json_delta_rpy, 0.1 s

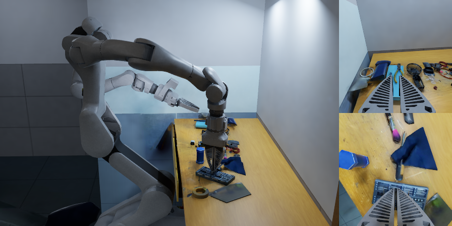R 565 -277 33, 0 0 -100, 94 -34 0, 3. L 467 256 101, 91 -1 -42, -1 -100 1, 17. Camera 539 -1766 817, -10 93 -34, 99 11 0

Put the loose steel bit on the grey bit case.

{"right": {"grip": 0.00}, "left": {"grip": 0.15}}
